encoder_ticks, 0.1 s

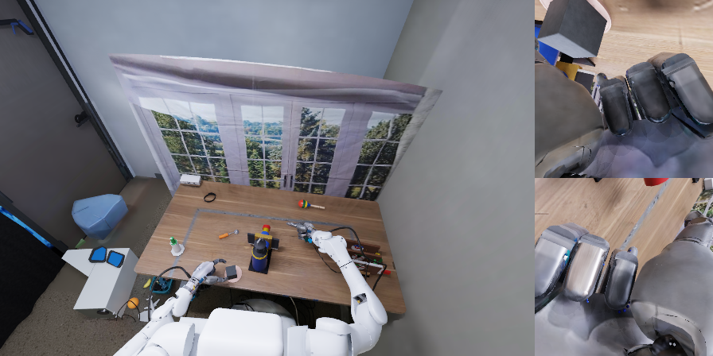R joints -33 -49 -25 -105 64 -54 -13, 610 -163 162, 20 92 -33, -44 39 81, 69, tips -56 -129 228, -51 -212 228, -17 -148 123, 4 -150 118, 19 -160 112. L joints 104 49 -3 -122 18 -4 13, 364 180 72, 19 -62 -76, 95 30 -1, 75, tips -79 117 225, -81 207 224, -34 144 124, -13 145 122, 3 152 113. Camera -98 -29 1280, 69 1 -72, 5 -100 4
1674,1494,1768,855,2778,1439,1897,69,-56,-129,228,-51,-212,228,-17,-148,123,4,-150,118,19,-160,112,3229,2610,2015,662,2251,2006,2195,75,-79,117,225,-81,207,224,-34,144,124,-13,145,122,3,152,113

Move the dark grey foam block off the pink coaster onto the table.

1560,1395,1802,783,2689,1610,1956,72,-55,-129,228,-50,-211,228,-17,-148,123,4,-150,118,19,-160,112,3229,2609,2015,663,2251,2006,2195,78,-79,117,225,-81,207,224,-34,144,124,-13,145,122,3,152,113
